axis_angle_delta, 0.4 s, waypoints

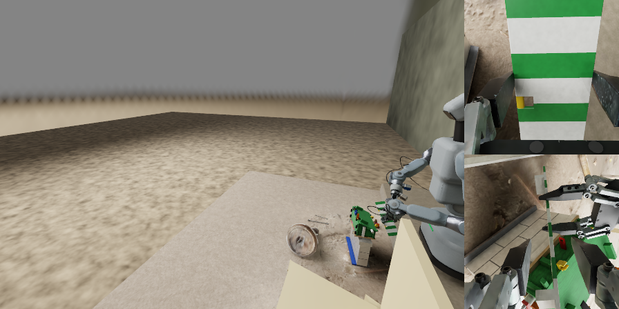R 249 -102 335, 15 75 -65, 8 65 76, 40. L 263 -22 262, -4 -65 -76, -93 -25 27, 67. Camera 602 1836 1219, 44 -86 -28, -89 -45 0

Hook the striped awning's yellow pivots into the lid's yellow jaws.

right position: 0.3 0.2 -0.2; rotation: -0.28 -0.54 0.79 1.9; gripper: 3.9
left rotation: 0.62 0.05 0.78 0.1; gripper: 2.6
